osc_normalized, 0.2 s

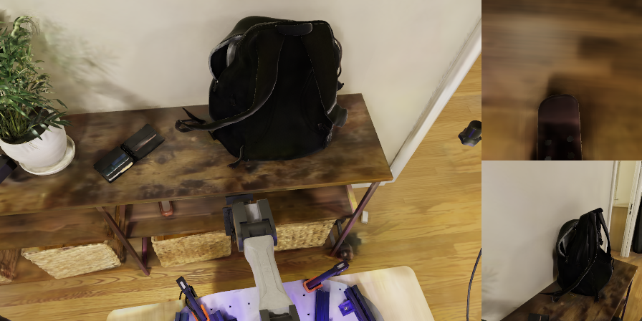R 473 -3 -295, 65 0 -76, 1 -100 0, 66. Camera -70 93 999, 54 -9 -84, -16 -99 1

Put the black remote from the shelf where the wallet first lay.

[0.000, 0.000, 0.000, 0.000, 0.004, 0.000, -0.81]
